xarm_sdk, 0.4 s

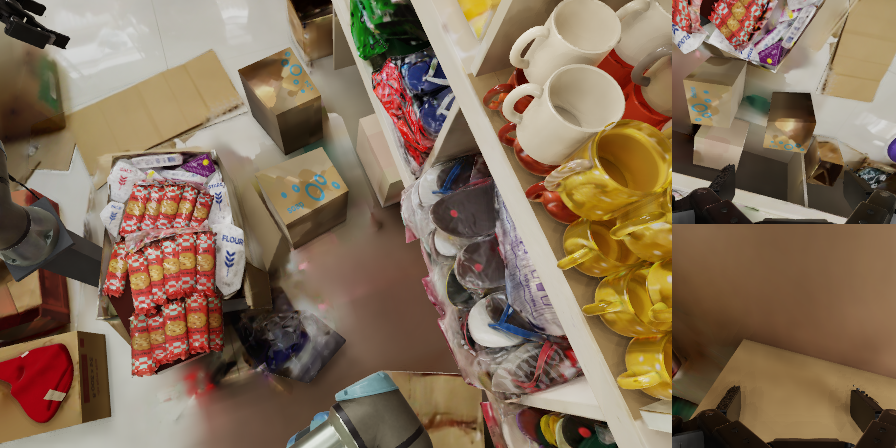R 447 -489 -363, 47 -45 -76, 38 88 -28, 88. L 378 528 427, 50 -1 -87, 0 100 -1, 88. Camera 412 -260 1087, 19 25 -95, 78 -62 0
right.set_servo_cartesian([447.5, -489.1, -363.5, -159.5, 36.1, 168.7])
right.set_gripper_position(850)
left.set_servo_cartesian([378.4, 527.9, 426.7, -179.0, 29.9, -179.7])
left.set_gripper_position(850)

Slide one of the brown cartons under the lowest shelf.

right.set_servo_cartesian([462.1, -506.7, -363.0, -154.2, 35.3, 176.2])
